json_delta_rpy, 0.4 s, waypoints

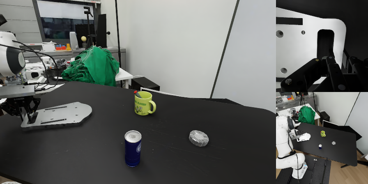R 435 295 28, -3 2 -100, -60 80 3, 20. Camera 43 -263 408, 89 17 -43, 20 -98 3

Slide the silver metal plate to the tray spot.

{"arm": {"position": {"x": 38.3, "y": 10.6, "z": 8.9}, "rotation": {"roll": 1.1, "pitch": 0.3, "yaw": 1.6}, "grip": 0.00}}
